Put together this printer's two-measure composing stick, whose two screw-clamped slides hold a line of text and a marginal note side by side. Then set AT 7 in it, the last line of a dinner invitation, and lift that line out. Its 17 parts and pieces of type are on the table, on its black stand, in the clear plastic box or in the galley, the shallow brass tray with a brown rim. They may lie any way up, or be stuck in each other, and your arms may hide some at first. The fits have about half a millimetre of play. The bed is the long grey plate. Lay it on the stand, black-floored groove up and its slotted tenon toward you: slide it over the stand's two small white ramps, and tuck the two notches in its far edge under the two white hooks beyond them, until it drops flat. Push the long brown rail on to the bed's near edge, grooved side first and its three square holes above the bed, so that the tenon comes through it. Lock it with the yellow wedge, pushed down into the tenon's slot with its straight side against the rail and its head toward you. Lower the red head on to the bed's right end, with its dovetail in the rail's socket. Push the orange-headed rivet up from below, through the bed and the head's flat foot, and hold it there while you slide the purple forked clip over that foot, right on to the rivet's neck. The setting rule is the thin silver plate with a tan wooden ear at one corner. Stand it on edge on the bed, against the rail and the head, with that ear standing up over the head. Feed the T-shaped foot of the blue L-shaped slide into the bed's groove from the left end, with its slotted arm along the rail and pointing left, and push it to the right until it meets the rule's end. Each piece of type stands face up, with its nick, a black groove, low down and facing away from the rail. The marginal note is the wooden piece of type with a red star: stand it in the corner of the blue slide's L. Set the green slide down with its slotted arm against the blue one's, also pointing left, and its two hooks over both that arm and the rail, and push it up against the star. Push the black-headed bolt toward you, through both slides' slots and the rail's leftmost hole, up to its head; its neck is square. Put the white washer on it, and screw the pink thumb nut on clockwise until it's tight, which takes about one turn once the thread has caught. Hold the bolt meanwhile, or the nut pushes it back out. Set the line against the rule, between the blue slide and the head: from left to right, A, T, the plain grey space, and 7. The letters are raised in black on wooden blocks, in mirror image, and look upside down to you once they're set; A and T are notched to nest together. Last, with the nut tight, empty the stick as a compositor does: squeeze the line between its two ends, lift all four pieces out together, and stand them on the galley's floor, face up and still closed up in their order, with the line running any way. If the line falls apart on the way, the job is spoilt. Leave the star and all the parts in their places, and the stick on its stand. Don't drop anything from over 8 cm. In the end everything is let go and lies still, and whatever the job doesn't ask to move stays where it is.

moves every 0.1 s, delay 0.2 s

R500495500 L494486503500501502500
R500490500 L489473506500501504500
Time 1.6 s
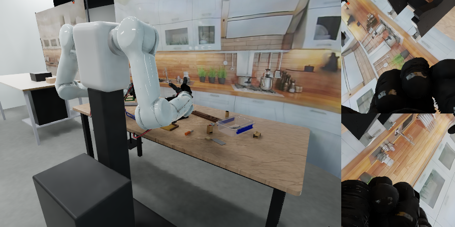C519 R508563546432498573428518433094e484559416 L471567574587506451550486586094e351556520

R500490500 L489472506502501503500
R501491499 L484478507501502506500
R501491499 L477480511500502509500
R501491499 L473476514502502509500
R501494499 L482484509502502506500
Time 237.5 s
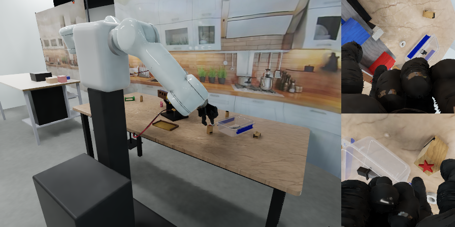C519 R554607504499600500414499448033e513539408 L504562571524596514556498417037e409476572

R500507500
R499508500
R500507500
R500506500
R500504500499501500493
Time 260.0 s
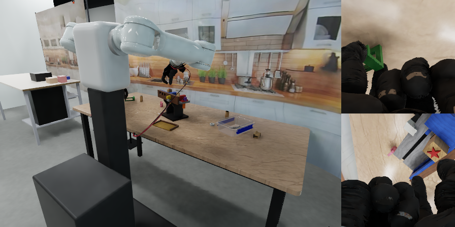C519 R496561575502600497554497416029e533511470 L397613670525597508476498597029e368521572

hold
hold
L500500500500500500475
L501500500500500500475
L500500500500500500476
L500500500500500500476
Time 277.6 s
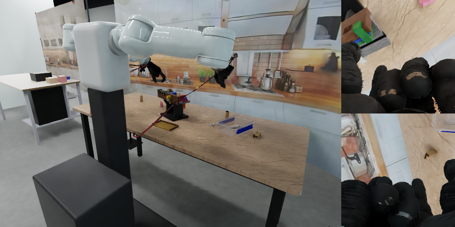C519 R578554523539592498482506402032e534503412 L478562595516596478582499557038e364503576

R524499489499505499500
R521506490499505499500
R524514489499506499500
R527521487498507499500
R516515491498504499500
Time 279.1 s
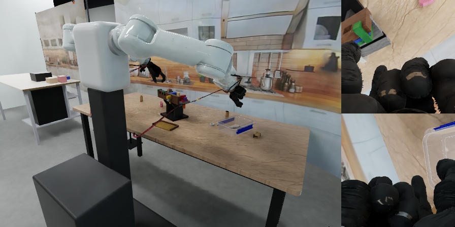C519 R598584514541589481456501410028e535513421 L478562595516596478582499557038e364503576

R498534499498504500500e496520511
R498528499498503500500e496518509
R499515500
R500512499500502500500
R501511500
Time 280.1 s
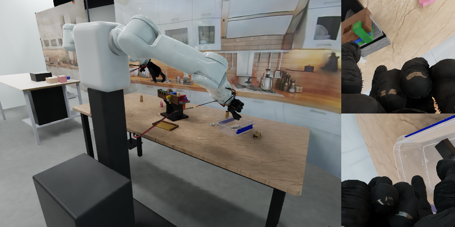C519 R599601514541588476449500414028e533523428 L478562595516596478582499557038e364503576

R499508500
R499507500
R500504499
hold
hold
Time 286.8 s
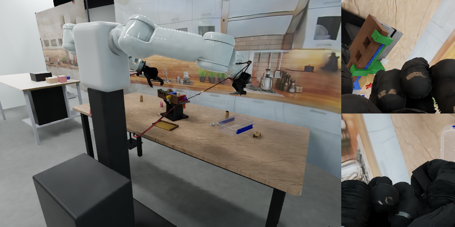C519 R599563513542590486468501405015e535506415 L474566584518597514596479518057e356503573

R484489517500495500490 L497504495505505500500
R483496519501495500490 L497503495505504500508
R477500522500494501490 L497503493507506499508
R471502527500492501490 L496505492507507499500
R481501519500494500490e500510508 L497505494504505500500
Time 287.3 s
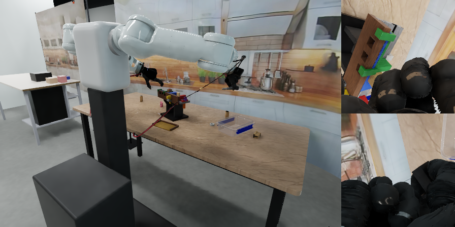C519 R589559523543590491479500402015e535507418 L473567581522595524597477504067e354503572

R481503518500494500490e500511508 L497504494505505500500
R476504522500493501490 L497503493507506500500
R470505526500492501490 L495505491507507500500
R480502518500494500490 L497504493505505500500
R480502518500494500490 L496505492505505500500
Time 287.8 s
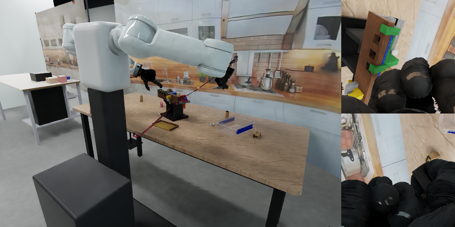C519 R576560535543590497492500400015e536512423 L471568578526591533597476490068e352503571

R476502522500493501490 L496505491507506499500
R471503527500491501490 L494506489507507499500
R481502519500494500490 L496505492504505500500
R481503518500495500490 L498503496
R477503521500493500490
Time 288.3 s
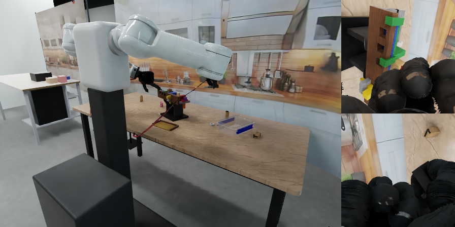C519 R566561544543590501502500400015e537514429 L470570574530587539595477478068e350503571

R471504526500491501490
R482502518500495501490
R482502518500495501490
R477503522499493500490
R471503526500492500490
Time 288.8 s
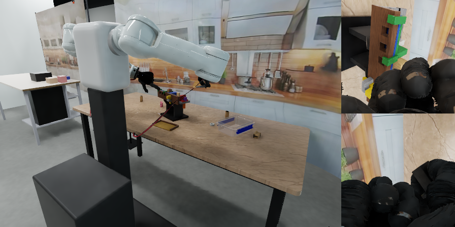C519 R557562554542591506513500401015e537517437 L470570574530587539595477478068e350503570

R481502518500495500490
R482503517500495501490
R477503522500493500490
R471503526500492500490e494510524
R480502518500495501490e495509517
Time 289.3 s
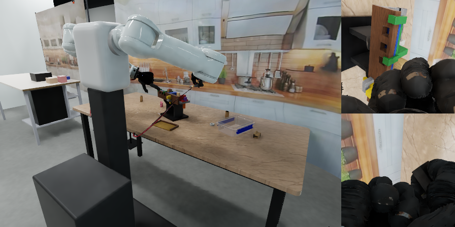C519 R544563566541591511526500403015e535520446 L469570574530587539595477478068e350503570

R481502518500495501490
R478503521499494500490
R471503526500492501490
R480502518500495501490
R482503517500496500490
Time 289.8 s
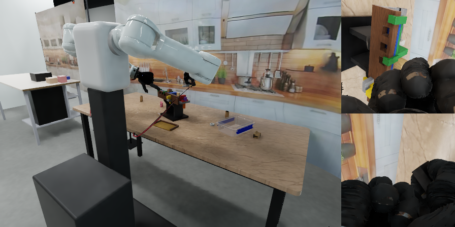C519 R533564575539591515535500406015e533522456 L469570574530587539595477478068e350503570

R478503522500494500490
R471503526500493500490
R481501517500496500490
R480502517500496500490
R477504522499495500490
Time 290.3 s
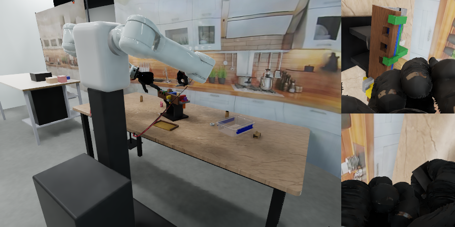C519 R523565585537591518543500410015e529523466 L469570574530587539595477478068e350503570

R470504526499494501490
R481502517500496500490
R482505516500496500490
R480510520500496500490
R477510520500496500490
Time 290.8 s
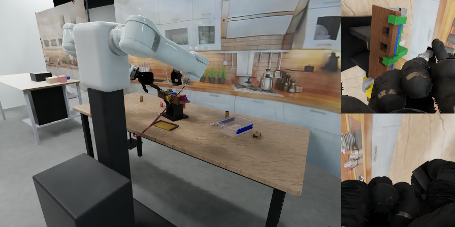C519 R513567594535592520550500413015e524523476 L469570574530587539595477478068e350503570

R482508516500497500490
R490504510
R496508504
R498512502
R498514501
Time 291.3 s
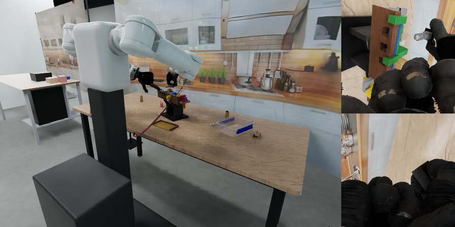C519 R506572601534592522553500415014e520523483 L469570574530587539595477478068e350503570

R497512500
R498510500
R497510500
R497510501
R497510501500499500490
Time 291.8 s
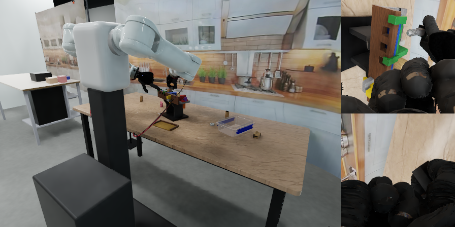C519 R506576601534592522553500415014e519524483 L469570574530587539595477478068e350503570

R498508500
R499505500
R498502500
R498501500
R498501500
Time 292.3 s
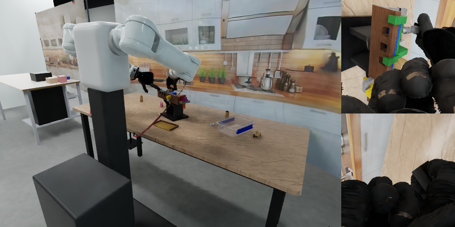C519 R506578602534592522554500416014e518525483 L469570574530587539595477478068e350503570

R498501500
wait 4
R498502499500499500490
R496504499500498501490
R495504498
R497504498500499502490
R497503498
R500502498
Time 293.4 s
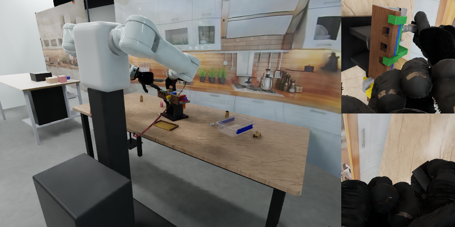C519 R503580601532592523556501417014e518525483 L469570574530587539595477478068e350503570

R500501498
R500500498
R499500498
R499501497
R499501497
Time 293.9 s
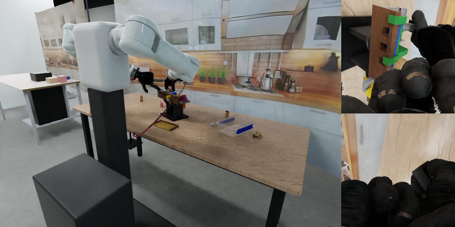C519 R502580600531592523556501417014e518526483 L469570574530587539595477478068e350503570

R499500498
R499499498
R499499498
hold
hold
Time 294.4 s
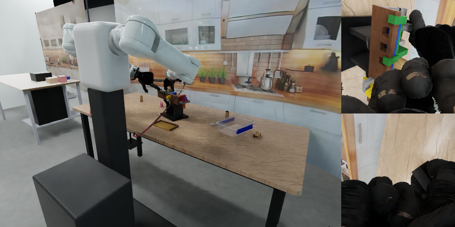C519 R500581599531592523557501418014e518527482 L469570574530587539595477478068e350503570

R502500499
R502500500
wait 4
R499499499
R498499498
R497500497
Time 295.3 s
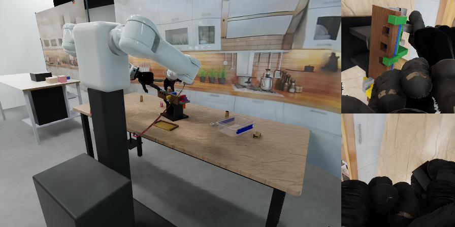C519 R500580599531592523556502417014e518527481 L469570574530587539595477478068e350503570

R496501497
R496501497
R496501497
R496501497
R496501497
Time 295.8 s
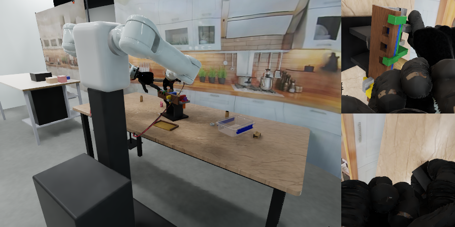C519 R499580598531592523556502417014e518527481 L469570574530587539595477478068e350503570

R497501497
R499501498
hold
hold
hold
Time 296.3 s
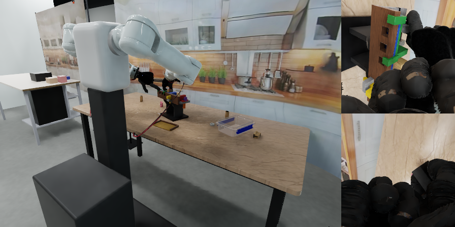C519 R498581597531592523556502417014e519528480 L469570574530587539595477478068e350503570

R500502499
R500502499499500500490
R500502499498499501490
R499502499
R498500500
R496500499
R495500498
R496500498
R497501498
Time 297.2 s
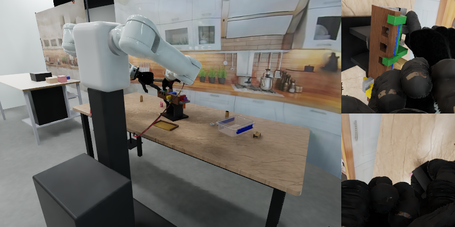C519 R497581597530593522557501418014e519528480 L469570574530587539595477478068e350503570

R496501498
R495501497
R495501498
R496501499
R497501499
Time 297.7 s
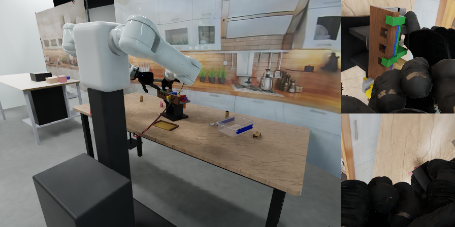C519 R496581596531593522556501417014e519528479 L469570574530587539595477478068e350503570

R497501499
R497501499
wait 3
R500500500500500500514
R501500501500500500511
R501500501500500500507
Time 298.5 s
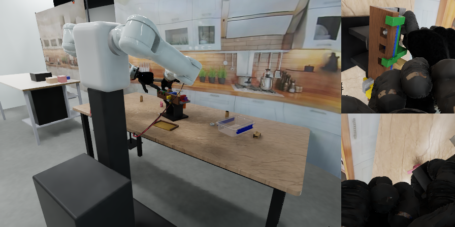C519 R496581596530593522557501418014e519529479 L469570574530587539595477478068e350503570

hold
hold
hold
R500496500
R499494499
R497486499
